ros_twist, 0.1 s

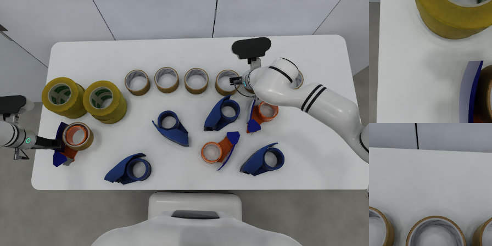R 502 -141 94, 41 4 -91, 10 -99 0, 15. L 266 473 99, 0 0 -100, 9 -100 0, 5. Camera 159 17 849, 24 4 -97, 1 -100 -4

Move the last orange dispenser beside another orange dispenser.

right_twist: {linear: {x: -0.096, y: 0.030, z: 0.005}, angular: {x: 0.06, y: 0.12, z: 0.42}}
right_gripper: {position: 0.015}
left_twist: {linear: {x: -0.018, y: -0.142, z: 0.078}, angular: {x: -0.05, y: 0.00, z: -0.34}}
left_gripper: {position: 0.000}
